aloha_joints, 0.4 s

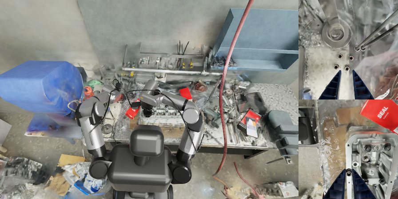R joints 44 -174 -85 -86 50 -86 64, 345 -25 203, 0 1 -100, 100 4 0, 12. L joints 46 172 30 -86 -42 -28 -121, 541 226 59, 42 1 -91, 4 -100 0, 20. Camera -169 -48 1207, 53 2 -85, 5 -100 1
[0.797, 2.996, 0.525, -1.498, -0.729, -0.489, -2.108, 0.20, 0.774, -3.037, -1.477, -1.503, 0.874, -1.497, 1.115, 0.12]

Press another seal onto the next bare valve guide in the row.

[0.797, 2.996, 0.525, -1.498, -0.729, -0.489, -2.108, 0.20, 0.748, -2.974, -1.368, -1.491, 0.857, -1.488, 0.988, 0.00]
